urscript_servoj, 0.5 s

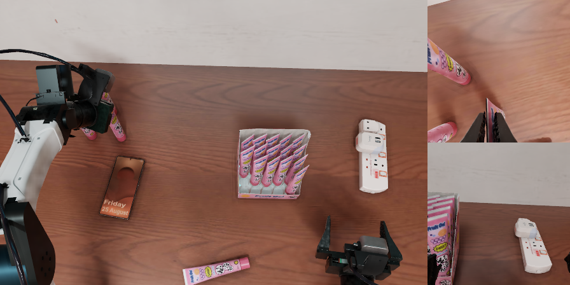R joints 4 1 1 -4 10 -7, 242 -267 196, 99 -12 -6, -11 -98 15, 96. L joints 7 113 89 -30 17 21, 514 276 151, 60 -20 -78, -33 -95 0, 5. Camera 75 -4 878, 44 2 -90, 4 -100 0
servoj([0.0726, 0.0170, 0.0257, -0.0703, 0.1815, -0.1276]) # right
rq_move(0) # right
servoj([0.1154, 1.9676, 1.5568, -0.5266, 0.2948, 0.3670]) # left
rq_move(241) # left

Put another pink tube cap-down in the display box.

servoj([0.0852, 1.8931, 1.6548, -0.6673, 0.2751, 0.3365]) # left
rq_move(255) # left
